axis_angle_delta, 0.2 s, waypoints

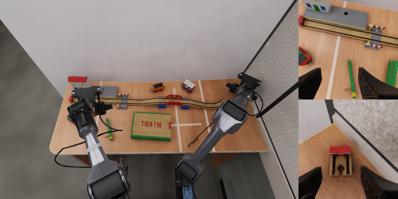R 432 -519 48, 53 -36 -77, -57 -83 0, 56. L 243 245 199, 46 8 -88, 18 -98 0, 53. Camera -130 13 921, 50 -1 -86, -2 -100 0

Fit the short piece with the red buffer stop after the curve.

right position: 1.9 -1.1 -3.0; rotation: 0.91 0.41 0.09 0.5; gripper: 5.6
left position: 0.0 0.0 0.0; rotation: -0.04 0.14 -0.99 0.1; gripper: 5.4
